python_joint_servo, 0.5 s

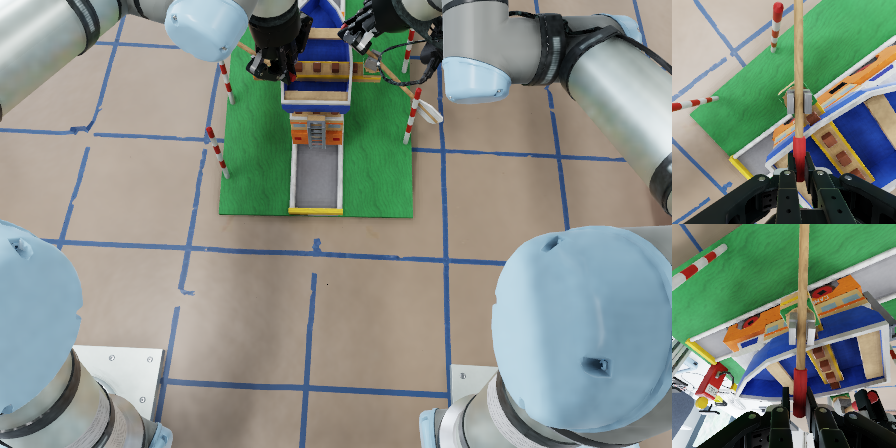R joints 96 -79 103 -142 -61 -235, 606 -43 266, 35 53 -78, -90 41 -13, 18. L joints -108 -104 -91 -68 88 288, 544 55 227, 9 -6 -99, 81 -58 11, 12. Camera -4 -44 900, 39 1 -92, 5 -100 1
right.servo_j([1.683, -1.376, 1.805, -2.486, -1.061, -4.101])
right.gripper.move(0.018)
left.servo_j([-1.881, -1.819, -1.585, -1.193, 1.532, 5.020])
left.gripper.move(0.012)

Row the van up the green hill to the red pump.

left.servo_j([-1.773, -1.823, -1.532, -1.340, 1.300, 5.137])
left.gripper.move(0.000)
